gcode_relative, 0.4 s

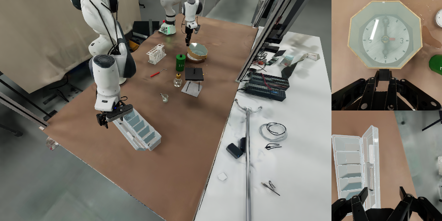R 438 -962 248, -8 -24 -97, -29 -92 26, 80. L 398 143 132, 4 0 -100, 12 -99 0, 27. Camera 852 -1125 857, -29 49 -82, 88 48 -2

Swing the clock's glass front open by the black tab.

T1 G91 G1 X0.0 Y0.0 Z0.0 A0.0 B0.0 C0.0 S80.3
T2 G91 G1 X31.0 Y3.8 Z48.7 A0.3 B-3.0 C0.1 S0.3
